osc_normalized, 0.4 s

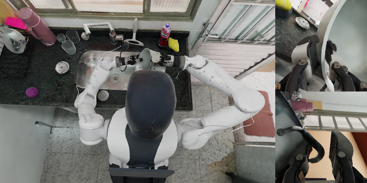R 386 -42 325, 4 100 7, -10 -6 99, 29. L 495 19 124, 13 -99 10, -76 -3 65, 9. Camera -34 24 1074, 29 1 -96, 4 -100 0

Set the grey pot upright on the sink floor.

[-0.007, -0.049, -0.017, 0.000, 0.000, 0.000, 0.54, 0.000, 0.000, 0.000, 0.000, 0.000, 0.000, 1.00]
